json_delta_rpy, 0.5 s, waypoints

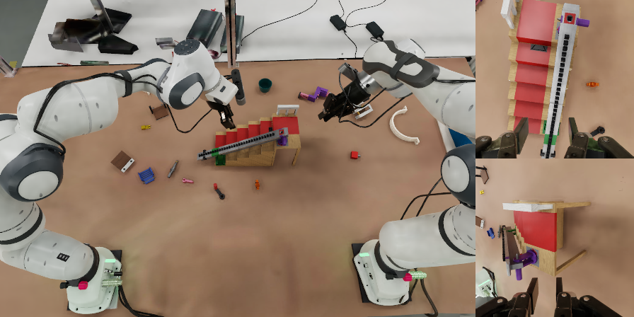R 466 -329 271, -16 60 -78, 2 -79 -61, 25. L 446 9 293, -3 -30 -95, -99 -12 7, 51. Camera -157 -10 1206, 44 0 -90, -2 -100 -1

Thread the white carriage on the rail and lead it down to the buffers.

{"right": {"position": {"x": 100.0, "y": -153.2, "z": -77.2}, "rotation": {"roll": 4.1, "pitch": -21.6, "yaw": 7.0}, "grip": 0.27}, "left": {"position": {"x": -41.9, "y": 196.9, "z": 2.1}, "rotation": {"roll": 11.7, "pitch": 2.8, "yaw": 34.2}, "grip": 0.58}}
